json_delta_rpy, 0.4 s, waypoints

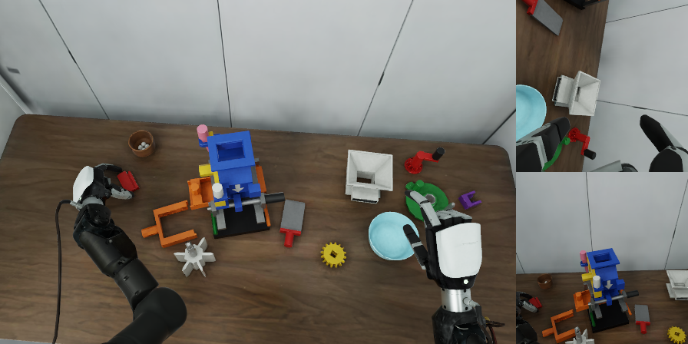R 404 -315 250, 74 38 -55, 54 15 83, 70, tips -13 111 183, -9 201 178, -16 123 108, -30 128 112, -51 130 118. L 528 326 19, 40 -61 -68, 82 57 -3, 71, tips 53 116 170, 49 207 163, 39 129 100, 54 131 101, 76 130 103. Camera 102 -56 1005, 44 4 -90, 8 -100 0

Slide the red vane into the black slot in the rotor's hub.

{"right": {"position": {"x": 0.0, "y": 0.1, "z": 0.0}, "grip": 0.78, "thumb": {"thumb_x": 0.0, "thumb_y": 0.1, "thumb_z": 0.0}, "index": {"index_x": 0.1, "index_y": -0.6, "index_z": 0.1}, "middle": {"middle_x": 0.0, "middle_y": 0.0, "middle_z": -0.1}}, "left": {"position": {"x": 2.0, "y": -3.4, "z": -3.2}, "rotation": {"roll": -0.1, "pitch": 0.0, "yaw": 0.0}, "grip": 0.68, "thumb": {"thumb_x": -0.1, "thumb_y": 0.3, "thumb_z": 0.0}, "index": {"index_x": -0.1, "index_y": -0.3, "index_z": 0.1}}}
